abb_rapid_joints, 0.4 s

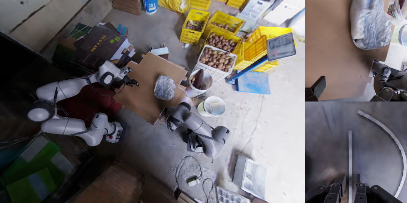R joints 56 79 1 -124 11 200 125, 197 -204 22, 0 -8 -100, -98 -17 2, 24. L joints 87 45 -105 -140 15 133 -22, 429 232 614, -8 -54 -84, -13 -83 54, 88. Camera 63 -2 1476, 25 6 -97, 10 -99 -3
T_ROB_R: MoveAbsJ [55.5,78.7,1.3,-124.4,10.6,199.7,125.4], vmax, fine, tool0;
T_ROB_R: g_MoveTo 23.6;
T_ROB_L: MoveAbsJ [86.6,44.7,-105.2,-140.3,14.8,132.9,-22.4], vmax, fine, tool0;
T_ROB_L: g_MoveTo 88.4;

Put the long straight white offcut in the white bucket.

T_ROB_R: MoveAbsJ [55.7,81.4,1.6,-122.0,10.7,201.6,125.7], vmax, fine, tool0;
T_ROB_R: g_MoveTo 23.7;
